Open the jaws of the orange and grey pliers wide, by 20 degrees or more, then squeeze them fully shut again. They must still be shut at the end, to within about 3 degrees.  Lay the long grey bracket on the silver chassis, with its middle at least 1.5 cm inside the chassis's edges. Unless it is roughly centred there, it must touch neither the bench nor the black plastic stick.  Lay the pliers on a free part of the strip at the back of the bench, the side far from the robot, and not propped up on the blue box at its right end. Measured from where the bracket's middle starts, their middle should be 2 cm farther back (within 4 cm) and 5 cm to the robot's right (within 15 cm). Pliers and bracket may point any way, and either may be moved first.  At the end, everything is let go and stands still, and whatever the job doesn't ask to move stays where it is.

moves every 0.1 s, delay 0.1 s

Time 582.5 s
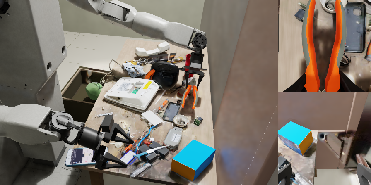C536 R497651380593534484482503402089e341643416 L564675493486582445403499524041e471616560

L509502498
L508498498
L505498496
L504500496
L503502497
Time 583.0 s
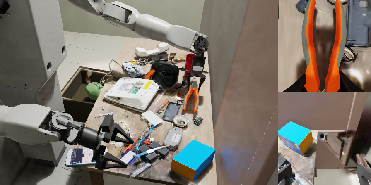C536 R497651380593534484482503402089e341643416 L566678494485582445403499524041e472616557

L504502497
L504501497
L503498496
L502495496
L502494496e503495502
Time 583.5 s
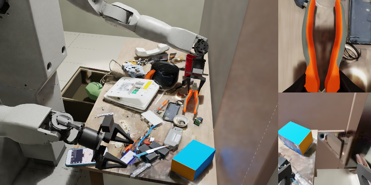C536 R497651380593534484482503402089e341643416 L567681495485582445403499524041e473616556

L502494496
L504491497
L504492498
L503492498
L502493498
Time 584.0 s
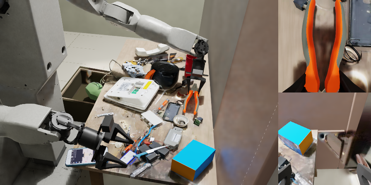C536 R497651380593534484482503402089e341643416 L567681493485582445403499525041e473616556

L502493498
L502493497
L502493497
L502495498
L502497499
L501498499
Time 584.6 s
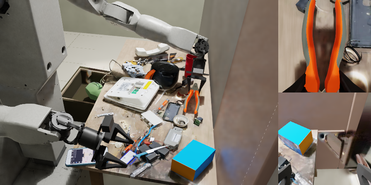C536 R497651380593534484482503402089e341643416 L567680493485581444403500525041e474615556

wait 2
L501503500
L502507500
L502510500
L501511498
L500510497
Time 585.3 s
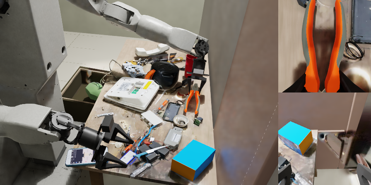C536 R497651380593534484482503402089e341643416 L568683494485581444403500524041e474616555

L500509497
L500507499
L500506499
L500507499
L500508499
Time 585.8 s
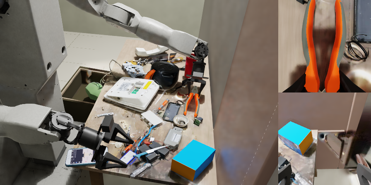C536 R497651380593534484482503402089e341643416 L568686494485581443403500525041e474616553

L500505498
L500502498
L500501498
L500501499
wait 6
L499501500500499501521
L499501500501499501521
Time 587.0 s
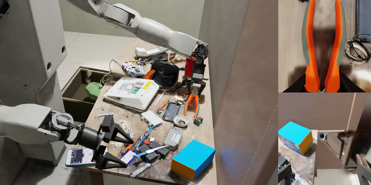C536 R497651380593534484482503402089e341643416 L568687494485581443403500525042e474617552

L500501500500500500519
L499502501
L498503501
L498503502
L498503502
